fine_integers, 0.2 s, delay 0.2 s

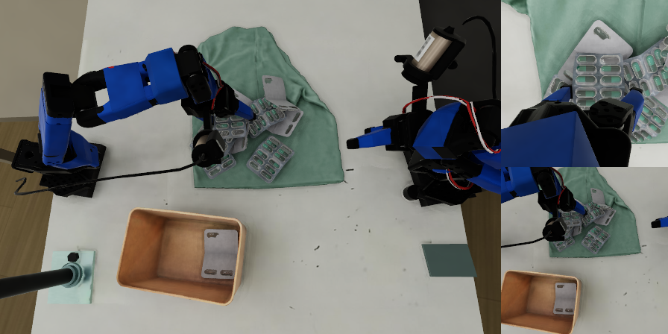R 51 -184 72, 23 52 -82, 35 -83 -43, 114. L 86 50 47, 0 0 -100, 6 -100 0, 63. Camera -108 -38 498, 23 7 -97, 3 -100 -7
5090,-18379,7167,-25686,-3861,-4414,11379,8581,5000,4715,31390,865,38,6322

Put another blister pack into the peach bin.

5090,-18379,7167,-25686,-3861,-4414,11380,8397,4933,4429,31427,866,20,4639
